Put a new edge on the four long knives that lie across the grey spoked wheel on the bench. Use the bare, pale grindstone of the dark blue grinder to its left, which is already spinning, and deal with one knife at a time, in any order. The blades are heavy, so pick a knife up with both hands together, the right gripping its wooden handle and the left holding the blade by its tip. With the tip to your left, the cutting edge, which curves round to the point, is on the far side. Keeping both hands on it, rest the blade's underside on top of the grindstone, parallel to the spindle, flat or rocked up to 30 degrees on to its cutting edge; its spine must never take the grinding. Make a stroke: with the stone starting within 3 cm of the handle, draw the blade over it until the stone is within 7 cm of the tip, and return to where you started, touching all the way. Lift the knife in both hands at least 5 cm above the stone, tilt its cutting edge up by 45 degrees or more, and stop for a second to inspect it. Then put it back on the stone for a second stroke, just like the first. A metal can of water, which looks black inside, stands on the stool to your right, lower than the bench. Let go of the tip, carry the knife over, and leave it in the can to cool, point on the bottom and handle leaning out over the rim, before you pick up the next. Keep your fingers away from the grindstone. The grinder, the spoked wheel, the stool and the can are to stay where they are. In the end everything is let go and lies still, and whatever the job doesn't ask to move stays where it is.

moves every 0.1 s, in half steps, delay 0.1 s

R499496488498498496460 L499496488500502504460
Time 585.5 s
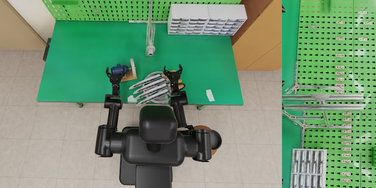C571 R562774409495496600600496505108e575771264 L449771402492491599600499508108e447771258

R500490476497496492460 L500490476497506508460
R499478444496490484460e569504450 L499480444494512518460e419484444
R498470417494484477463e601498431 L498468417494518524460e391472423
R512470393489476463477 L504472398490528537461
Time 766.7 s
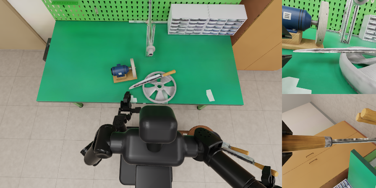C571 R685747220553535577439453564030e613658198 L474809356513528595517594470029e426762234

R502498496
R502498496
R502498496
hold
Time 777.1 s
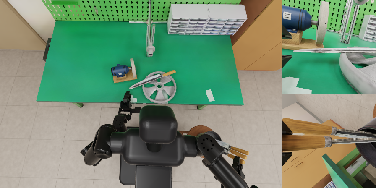C571 R674800231549536580443444560030e618701189 L474809356513528595517594470029e426762234

R498508504500498500540e474512481
R500504502500498500540e466510477
R509498495502502500540
R508500499500500500537
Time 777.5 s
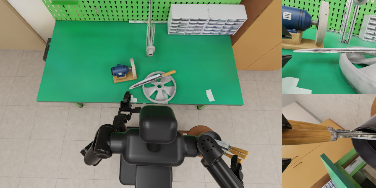C571 R673801231548536580443444560067e615704187 L474809356513528595517594470029e426762234

R506504499500500500523
R504506498500500500513e475514486
R502504500e469514483
R506498497
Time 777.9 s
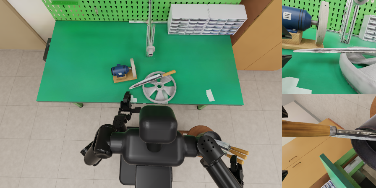C571 R674802230548536580443444560089e613705185 L474809356513528595517594470029e426762234

R504500500
hold
hold
hold
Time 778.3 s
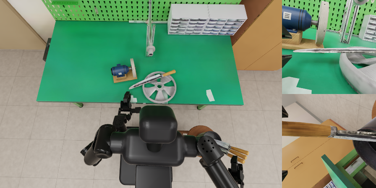C571 R674802230548536580443444560089e611706184 L474809356513528595517594470029e426762234

R495498493
R491494485
R479484464
R469478449e454482474
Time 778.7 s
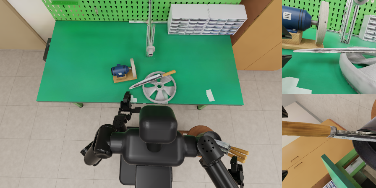C571 R673800228548535580442443559089e609703183 L474809356513528595517594470029e426762234

R441458470497494508500e456446474
R422438501499488516500
R415432550498480522500
R416436579496478526500
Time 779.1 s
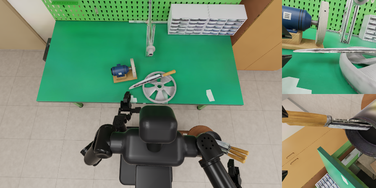C571 R658791228538540583444438555089e606691182 L474809356513528595517594470029e426762234

R418442605497474528460
R421446609497474528460
R427458618496476526465
R428468620496478524484
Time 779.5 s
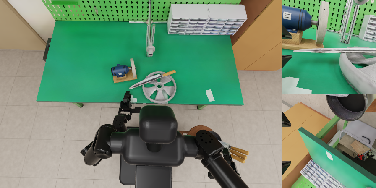C571 R643781250515547587448429548051e612674189 L474809356513528595517594470029e426762234

R430478626498478522495
R432484628500478522500
R433490632500480520500
R435494635500482520500
